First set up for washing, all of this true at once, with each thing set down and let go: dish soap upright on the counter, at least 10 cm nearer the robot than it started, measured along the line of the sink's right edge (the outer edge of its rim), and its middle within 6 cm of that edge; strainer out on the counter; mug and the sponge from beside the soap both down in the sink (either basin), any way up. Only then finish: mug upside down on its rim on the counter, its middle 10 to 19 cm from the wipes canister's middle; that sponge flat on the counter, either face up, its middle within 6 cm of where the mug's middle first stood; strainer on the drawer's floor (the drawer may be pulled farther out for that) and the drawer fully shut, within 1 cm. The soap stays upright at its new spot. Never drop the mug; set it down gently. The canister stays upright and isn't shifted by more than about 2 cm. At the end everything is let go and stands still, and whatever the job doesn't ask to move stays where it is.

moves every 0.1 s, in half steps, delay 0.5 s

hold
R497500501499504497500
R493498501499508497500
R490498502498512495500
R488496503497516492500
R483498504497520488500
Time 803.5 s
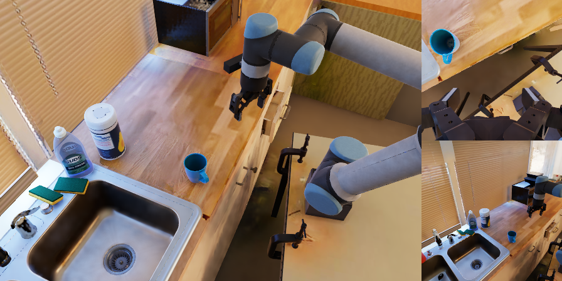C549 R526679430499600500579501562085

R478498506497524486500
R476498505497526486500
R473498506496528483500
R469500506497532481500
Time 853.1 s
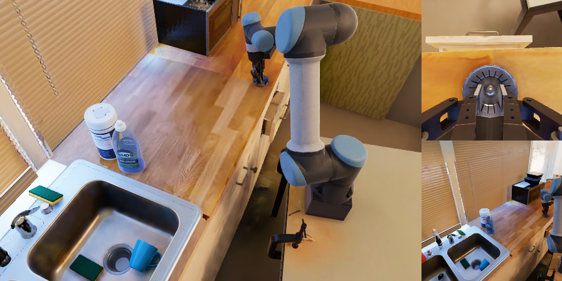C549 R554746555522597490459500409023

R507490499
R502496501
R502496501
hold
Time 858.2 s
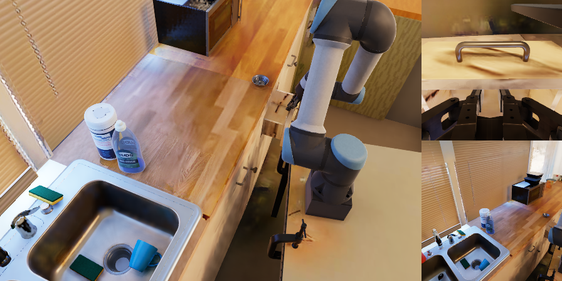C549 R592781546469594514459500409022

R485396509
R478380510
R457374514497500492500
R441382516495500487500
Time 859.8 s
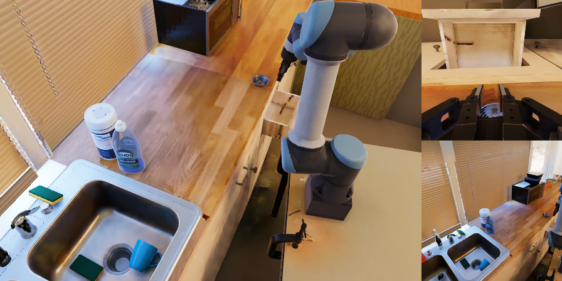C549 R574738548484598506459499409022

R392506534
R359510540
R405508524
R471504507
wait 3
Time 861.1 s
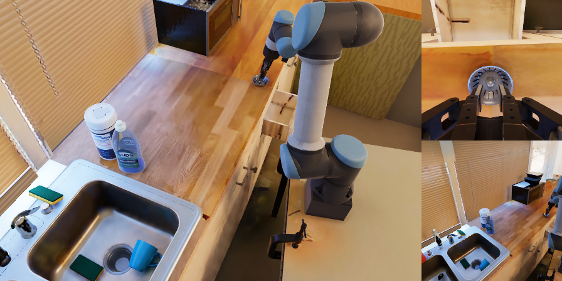C549 R556739554484598507460499409022

R499502497
R499502497
hold
hold
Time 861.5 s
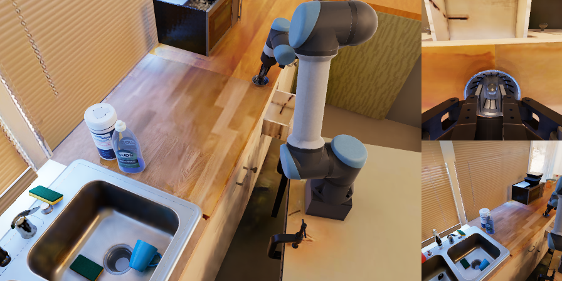C549 R555748555484598507459500409022

hold
R499502497500500500479
R499502497500500500479
R500478500500500500479
R500456500500500500488
R500460500500500500488
R500480500501500498488
R501496503
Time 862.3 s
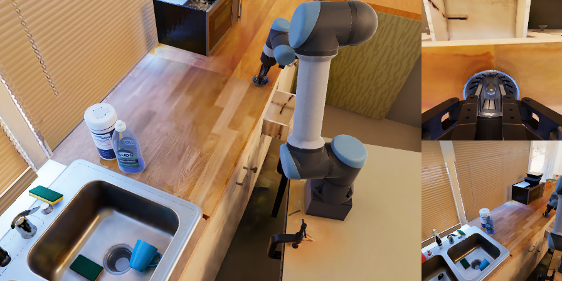C549 R554748555484598507459500409017

R500496504
R500496504
R498496504
hold
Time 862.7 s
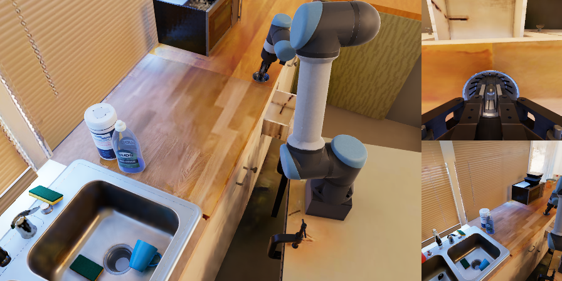C549 R554743554484599506459499409012

hold
hold
hold
R546502494
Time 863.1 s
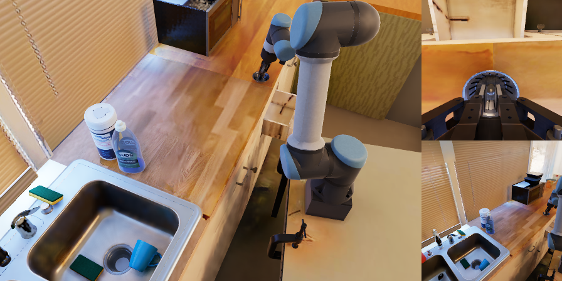C549 R554743555485599506459500409012

R638510472
R716518443
R696518438
R603510462
R527502488
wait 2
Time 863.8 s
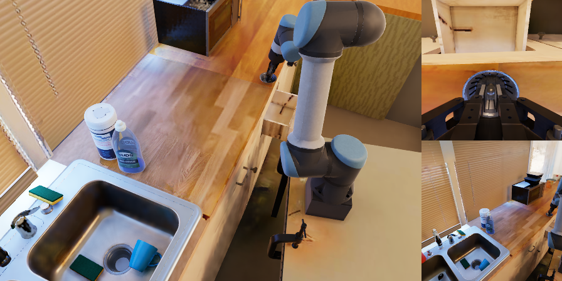C549 R563743553485599506460500409012

hold
hold
R500516504
R501556518
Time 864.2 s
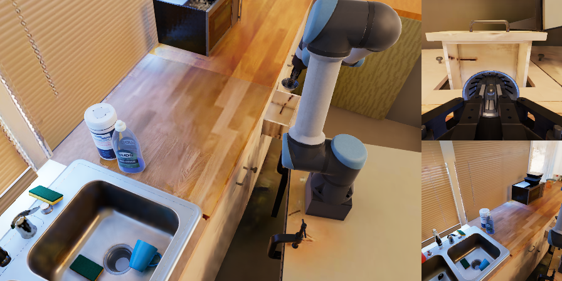C549 R587745546485599507460500409012

R503612529
R501664533
R496696524
R492706509
R488692493
R488658482
R490606483
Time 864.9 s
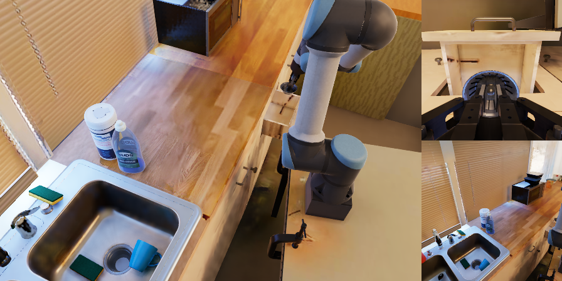C549 R587757549485599507459500409012

R496550489
R497514497
hold
hold
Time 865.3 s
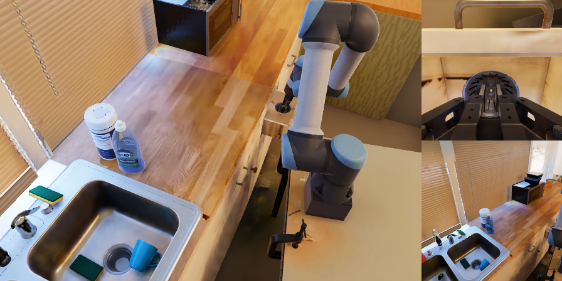C549 R586792551485599507459500409012

hold
hold
hold
hold
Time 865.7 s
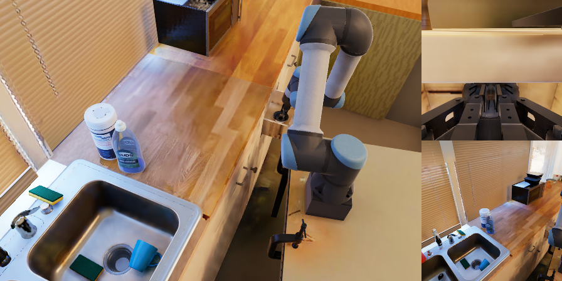C549 R586802549485599507459500409012

R501502498499500502514
R501502498500500500509
R505472498500500500509
R509444495
R517404492
R519388491
R529376488504500506500
R534378486504500511500
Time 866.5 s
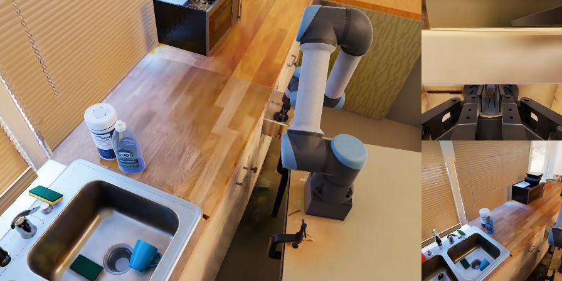C549 R586801549484599507459500409021

R554388480510502522500
R567396476513502530500
R569416475516502533500
R557428479514500528500
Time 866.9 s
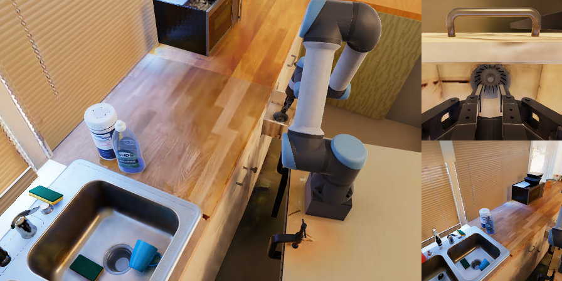C549 R588785548484599507460500409021

R534460486508500517500
R516482494504500506500
hold
hold
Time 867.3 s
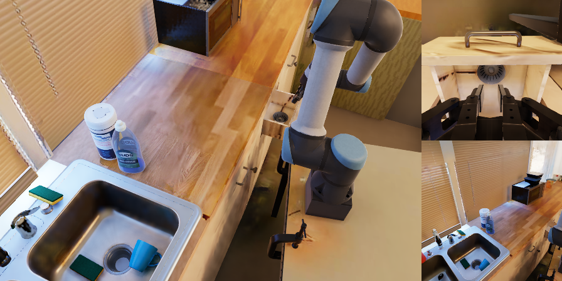C549 R597766544471595513459499409021

R530532496500500504500
R592606483503498514500
R641672465509500524500
R627662457511500520500
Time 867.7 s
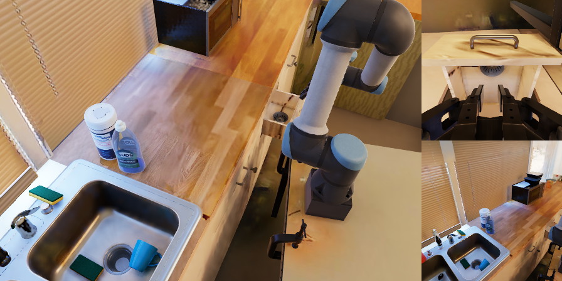C549 R603759542462591517459500409021

R565586471509502510500
R517524490
hold
hold
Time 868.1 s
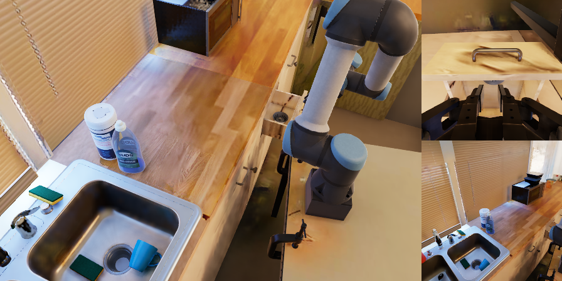C549 R612770540457589518460499409021

hold
R491510501503498508500
R468538504508496527500
R443570506516494548500
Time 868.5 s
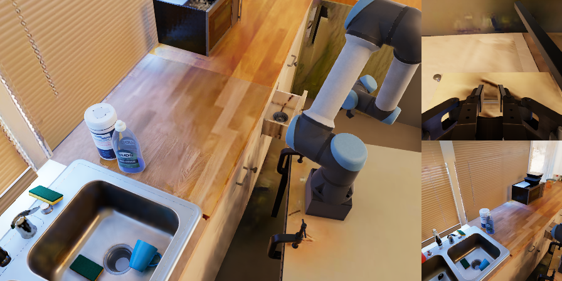C549 R624786536452585522459500409021

R433584508524498560500
R440576509528504556500
R460550507520508539500
R483524504509504519500
R497506501
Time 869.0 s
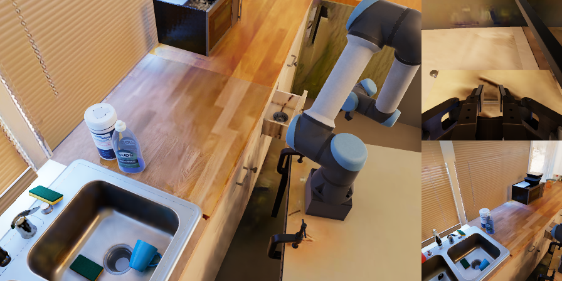C549 R621790536443579523461499408021

hold
hold
hold
R489500504
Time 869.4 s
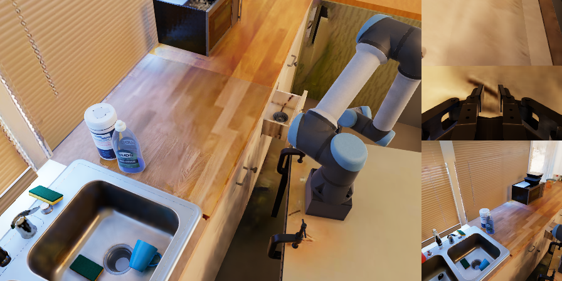C549 R611801537423554534459500409021

R479500508
R470500513
R468502513
R474502510
R472500510
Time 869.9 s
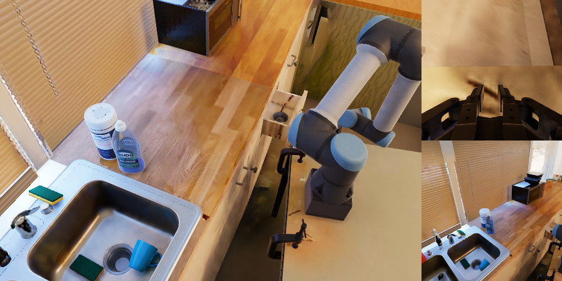C549 R611802538422553534459500409021

R472500510
R467500512
R466500514
R464500513
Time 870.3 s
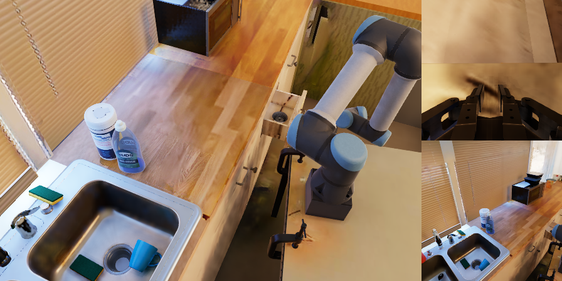C549 R606802540422553534459500409021

R464500513
R466500514
R475500509
R475500509
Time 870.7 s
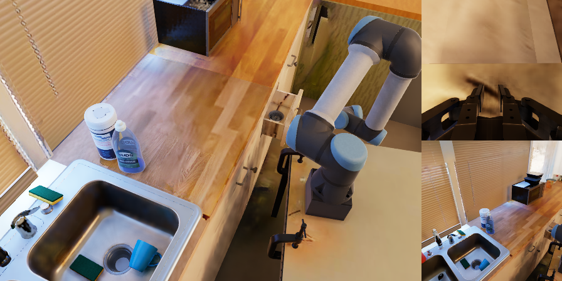C549 R602802542423553534459500409021

R474500510
R466500514
R466500514
R466500514
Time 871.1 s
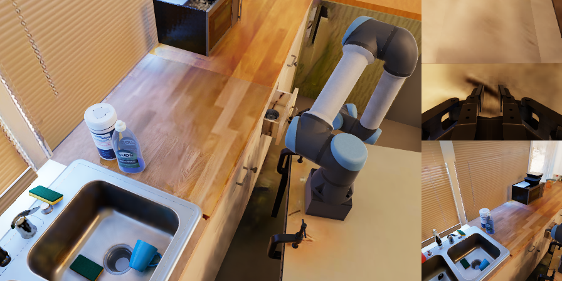C549 R596802544423553534459500409021

R466500514
R466500514
R475500509
R475500509
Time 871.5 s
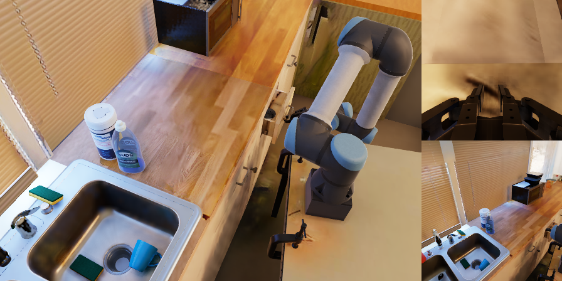C549 R592802546423553534459499409021

R474500510
R466500514
R466500514
R466500514
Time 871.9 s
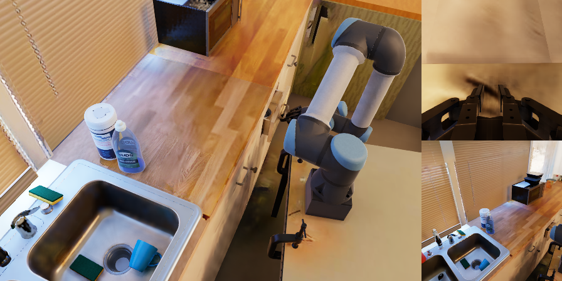C549 R587802549423553534459499409021

R466500514
R467500512
R475500509
R475500509
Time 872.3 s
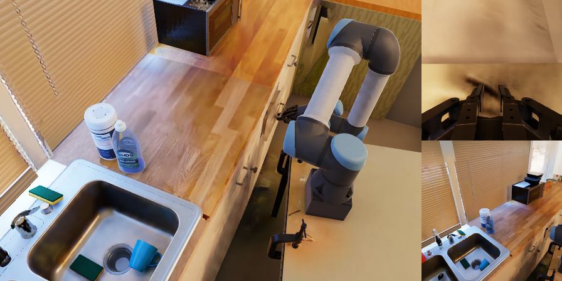C549 R582802551423553534459499409021

R472500510
R466500514
R466500514
R466500514
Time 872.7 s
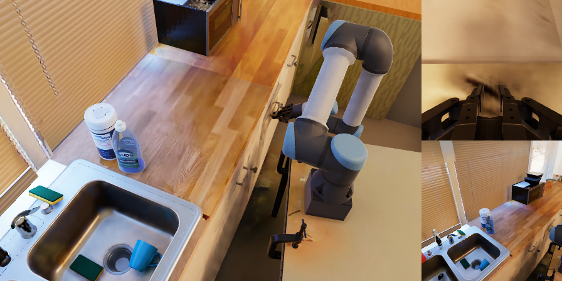C549 R577802553423553534459499409021

R467500512
R467500512
R476500509
R475500509
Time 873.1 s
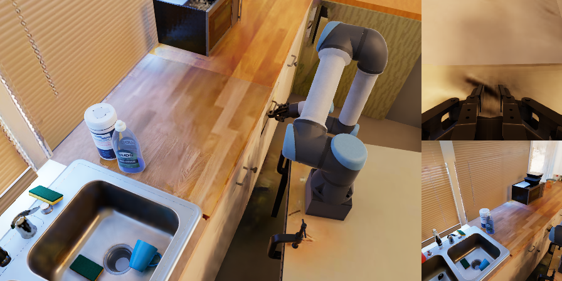C549 R572802555423553534459499409021

R474502510
R466502514
R466502514
R473500508
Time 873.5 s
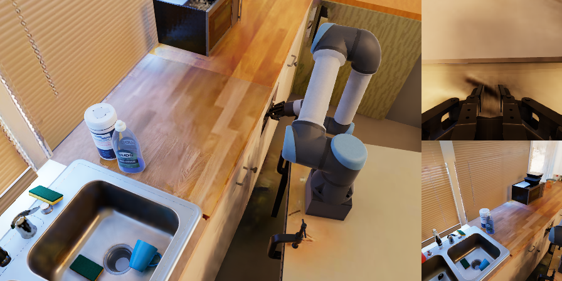C549 R567802557422553534459499409021

R502482496
R530464485
R558438472
R570426469
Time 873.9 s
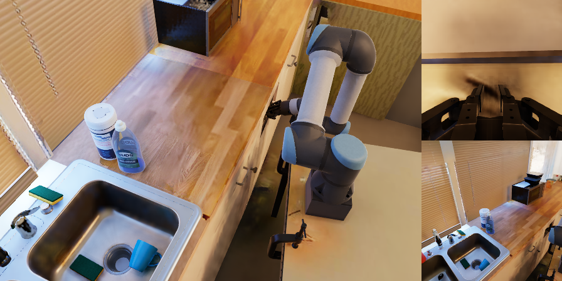C549 R563802560422553534459499409021

R567426470
R558438477
R532464487
R513484495
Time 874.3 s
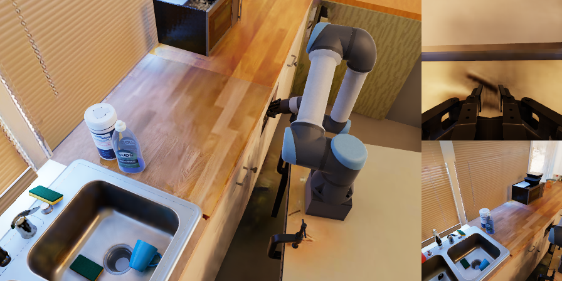C549 R564798558422553534459499409021

hold
hold
hold
R513472490501504498540
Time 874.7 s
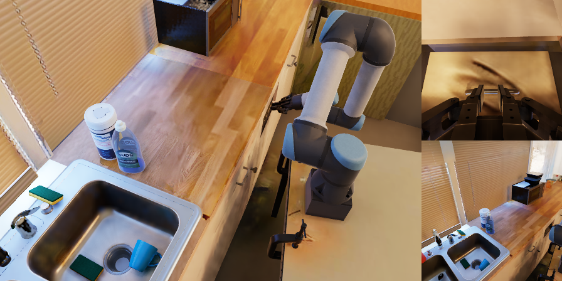C549 R575787553422553534460499409021

R527448479499506497540
R516416457494520493540
R498406443491530490540
R480398430488540488540
R480400430488542486530
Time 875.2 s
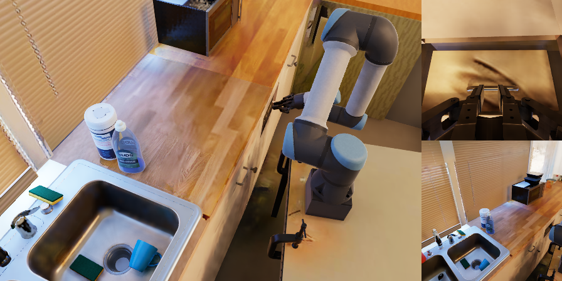C549 R576785553422553534459499409021

R477402431488542486518
R477402431488542486507
R477402431488540488500
R475400431488542486500
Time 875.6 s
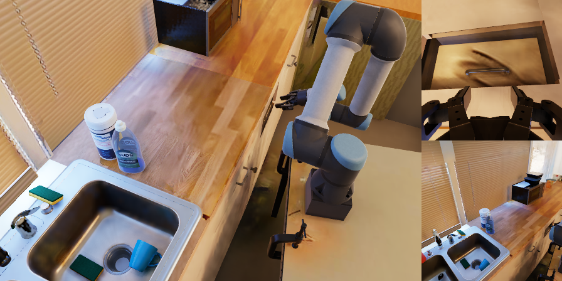C549 R578771545430558542447498415061

R478400430488542486500
R476400429488542486500
R480412439490536489500
R481426448491530490500
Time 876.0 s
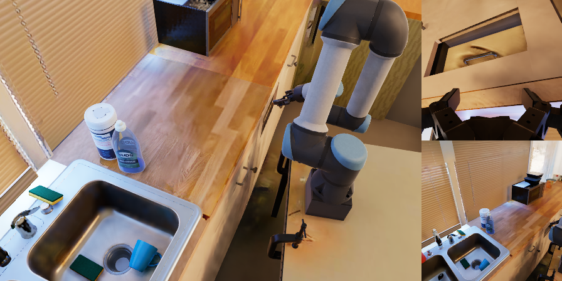C549 R574756534446566552429498429085

R491460470496516494500
R495482487499506497500
hold
hold
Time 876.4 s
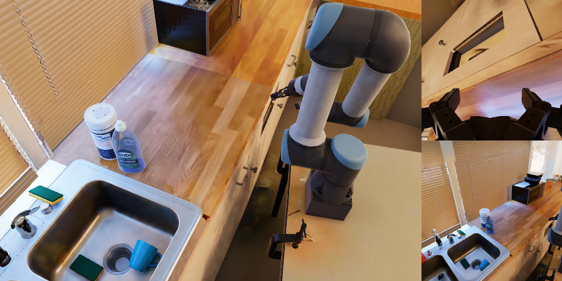C549 R570736520469574559412500453085

hold
R497500501
R488500502497502501500
R473502502492502503500
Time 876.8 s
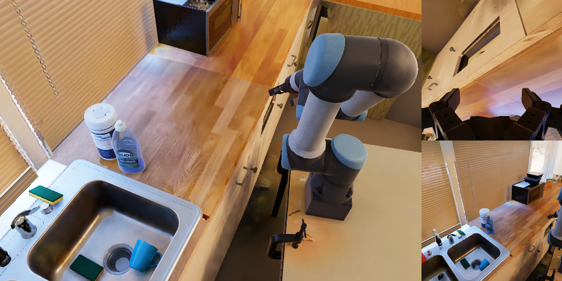C549 R568729515477577560407502462085

R456504501488502503500
R439508500483502504500
R425508498481504503500
R409510494480506502500
R395510486478506499500
R380510475479506498500
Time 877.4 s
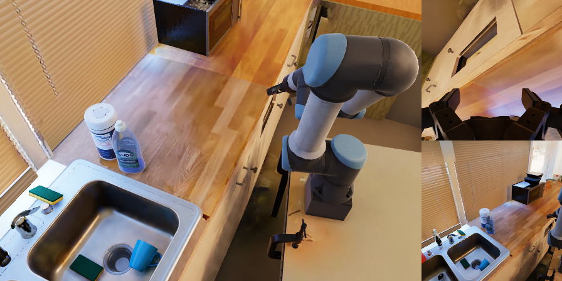C549 R565729515477578558407500463085

R369506466481508494500
R357506452484508491500
R350504440485508489500
R344502422490508489500
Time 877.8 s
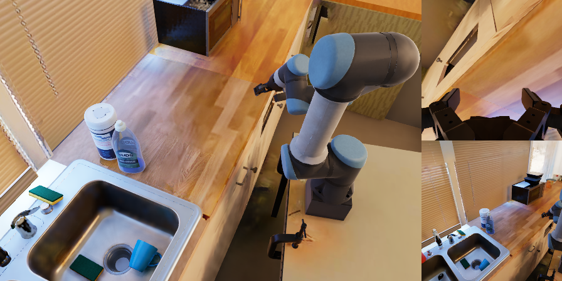C549 R551730514477584549406494466085

R341498408495508487500
R343496389501508487500
R345492375505506489500
R353490361508506491500
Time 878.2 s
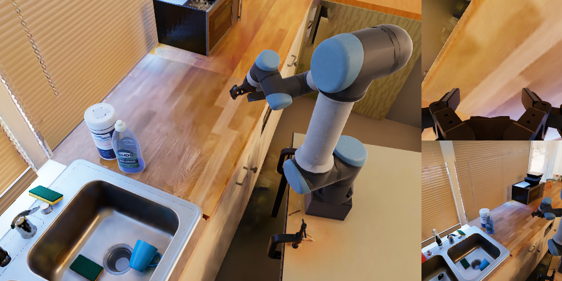C549 R527732507482590539405494471085

R361488351512504492500
R376486342516504494500
R389484337518502499500
R404482339517500501500
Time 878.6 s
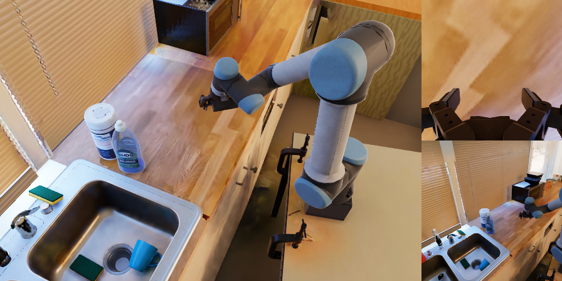C549 R498731490491592538403500476085

R418484345518498503500
R435484357515498504500
R450486372515498506500
R463486393511498505500
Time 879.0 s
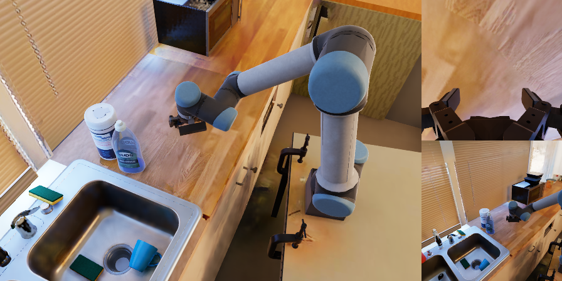C549 R476729467496590544403506478085

R474490419509498504500
R485494450506500502500
R493500480
R498500495
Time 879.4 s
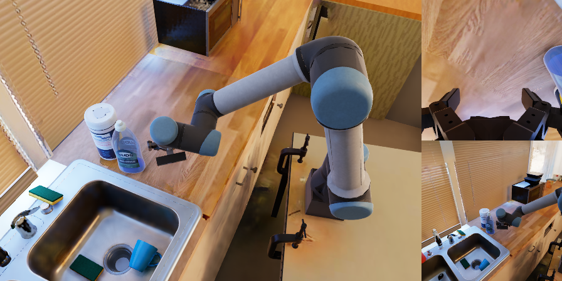C549 R460726436494584554403507479085

hold
hold
hold
R494504498
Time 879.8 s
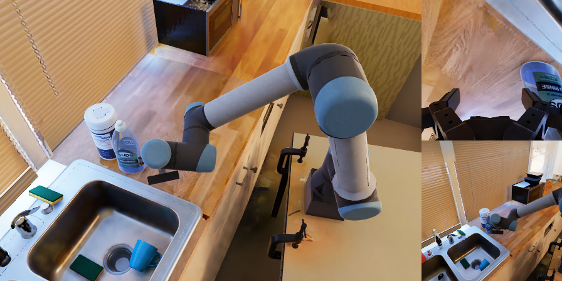C549 R455724422491581558403505478085

R480514487496504498500
R459530469492508499500
R441546451486514496500
R428562434485518496500
R422576419483524495500
R421588405481528494500
R426600394481532489500
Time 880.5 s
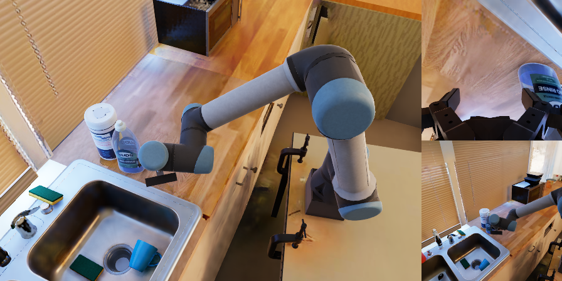C549 R453725420493582557402505480085

R434606389483536488500
R448612384487538486500
R463612384489538485500
R478612384492538483500
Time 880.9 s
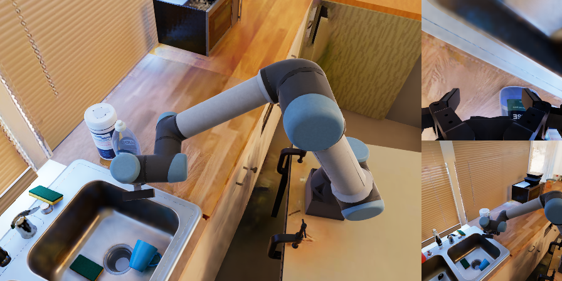C549 R440736409501587550401507491085

R490604391494538482500
R504596399498536484500
R511582413500532485500
R516570428501526487500
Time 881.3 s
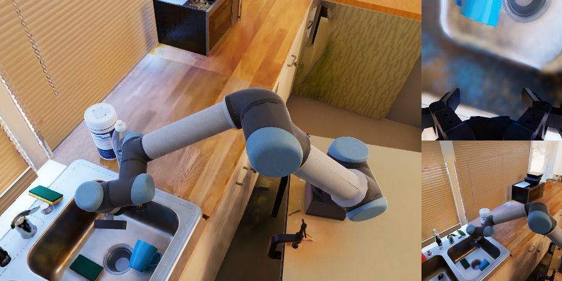C549 R429755389518590539402514513085

R514552447500520489500
R511534465501512492500
R507514483502506496500
R502506494
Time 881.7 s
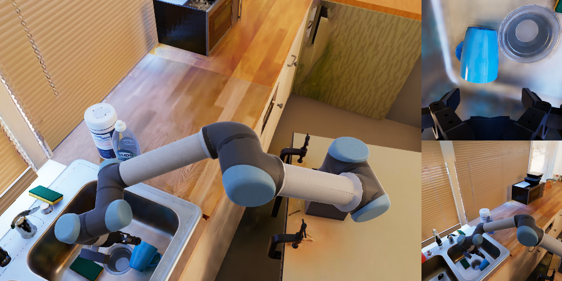C549 R427774370536589530409525534085

hold
hold
hold
hold
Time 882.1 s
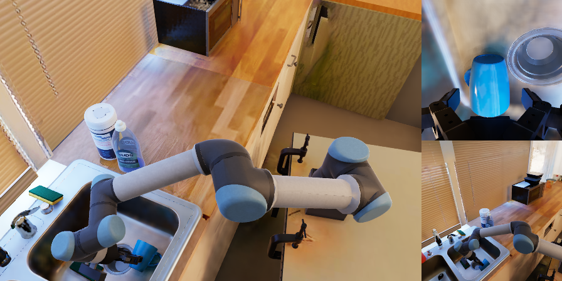C549 R429782361544586526416530545085

R507516503497500501500
R521548511495500502500
R540576519492500503500
R537568520492500503500
R521534511
R502504505
